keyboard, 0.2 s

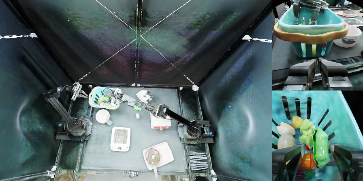R -209 1139 489, -64 68 35, 30 -19 93, 46. L -417 1143 488, 91 33 -26, -27 -3 -96, 0. Camera 1220, 2 90 44, 100 -2 0

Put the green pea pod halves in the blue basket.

R> f2
